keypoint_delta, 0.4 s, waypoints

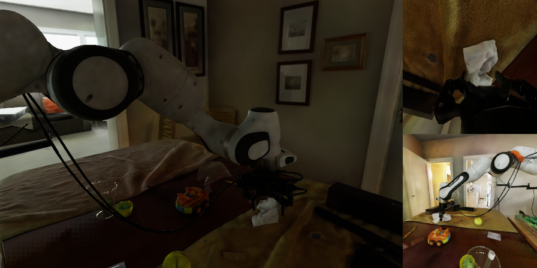R 219 447 666, 16 98 10, -89 9 45, 86. Camera 480, 0 27 96, 100 -1 0

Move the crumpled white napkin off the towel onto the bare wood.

R504501499506499503498500507
